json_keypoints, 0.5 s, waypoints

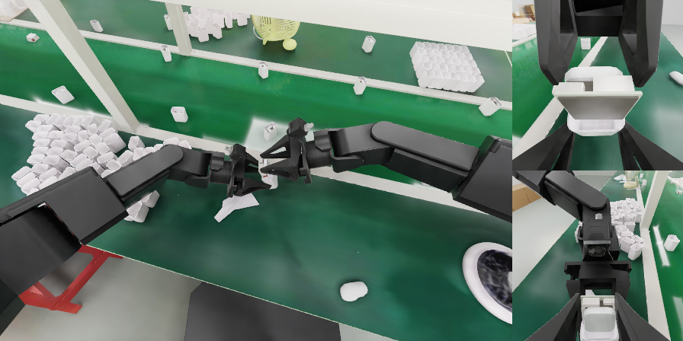R 480 7 170, 1 94 -35, 100 -1 1, 34. L 481 3 97, 0 -97 -26, -100 0 0, 42. Base. Camera 218 24 593, 50 1 -87, 1 -100 0
{"right": {"points": [478.9, -105.9, 211.9, 453.0, 6.9, 170.2, 506.9, 6.5, 170.6]}, "left": {"points": [481.4, 119.0, 128.1, 450.1, 3.3, 96.7, 512.2, 3.1, 96.9]}, "base": [0.0, 0.0, 0.000]}

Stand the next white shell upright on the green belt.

{"right": {"points": [478.4, -105.3, 207.2, 457.8, 7.4, 165.4, 501.4, 7.0, 165.7]}, "left": {"points": [481.4, 119.1, 127.9, 456.5, 3.3, 96.5, 506.0, 3.2, 96.8]}, "base": [0.0, 0.0, -0.001]}
